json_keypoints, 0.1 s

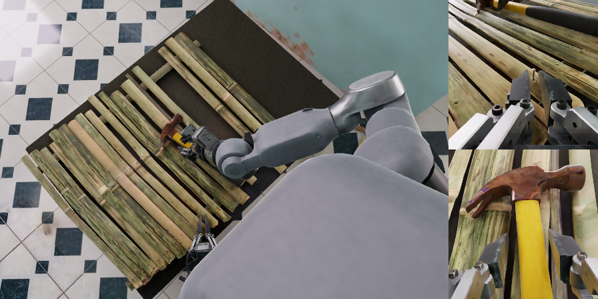R 441 -116 46, 63 13 -76, 20 -98 0, 42. L 227 -4 38, 76 -60 -26, -62 -79 0, 12. Camera 103 25 1127, 21 -19 -96, -68 -73 0
{"right": {"points": [365.5, -130.9, 137.6, 435.0, -85.0, 45.8, 447.5, -146.0, 45.9]}, "left": {"points": [136.3, 67.4, 68.8, 217.4, -16.8, 37.5, 237.2, 8.3, 37.5]}}

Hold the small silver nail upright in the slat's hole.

{"right": {"points": [365.6, -132.5, 138.5, 434.6, -82.6, 47.0, 448.6, -151.3, 46.9]}, "left": {"points": [136.2, 67.5, 68.7, 216.0, -18.4, 37.4, 238.4, 10.0, 37.5]}}
